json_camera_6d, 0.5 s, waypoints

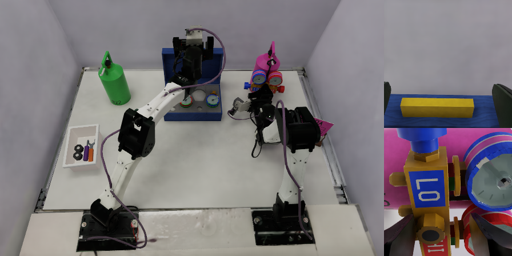R 317 -167 1093, -5 -84 54, 0 -54 -84, 47. L 7 -339 990, 0 -88 47, 100 -1 -2, 92. Camera 939, 0 -52 -85
{"right": {"position": [0.317, -0.167, 1.093], "rotation": [-0.999, 0.042, -0.027, 0.000, -0.539, -0.843], "gripper": 0.047}, "left": {"position": [0.007, -0.339, 0.990], "rotation": [-0.025, -0.469, -0.883, 1.000, -0.011, -0.022], "gripper": 0.092}}

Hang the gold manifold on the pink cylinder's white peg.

{"right": {"position": [0.320, -0.119, 1.069], "rotation": [-0.998, 0.030, -0.048, 0.015, -0.675, -0.738], "gripper": 0.047}, "left": {"position": [0.005, -0.332, 1.014], "rotation": [0.009, -0.507, -0.862, 1.000, 0.006, 0.007], "gripper": 0.092}}
